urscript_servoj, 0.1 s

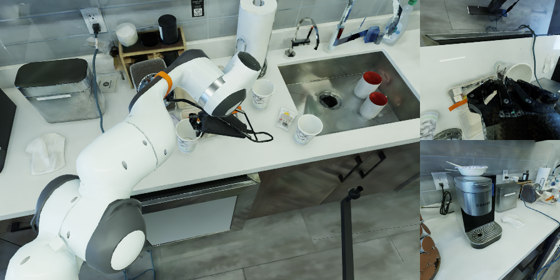R joints -27 39 -22 -69 31 92 -47, 563 -391 147, 6 38 -92, 9 92 38, 9. Camera 40 -329 962, 51 -9 -85, -18 -98 0
servoj([-0.4757, 0.6820, -0.3852, -1.2075, 0.5493, 1.6028, -0.8126])
rq_move(230)

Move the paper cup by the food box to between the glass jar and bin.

servoj([-0.4830, 0.6971, -0.3799, -1.1758, 0.5334, 1.5790, -0.7896])
rq_move(231)
